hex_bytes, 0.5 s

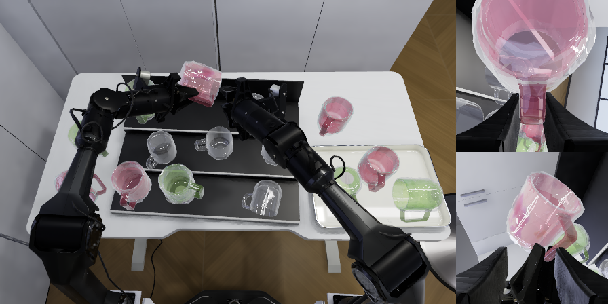R -17 581 443, -51 39 77, 4 90 -43, 37. L -109 626 489, 72 48 50, 43 -88 22, 18. Camera 881, -2 89 46, 100 2 0

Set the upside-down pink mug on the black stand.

800800800800800800A167D48CB7EF5E181D440FFF
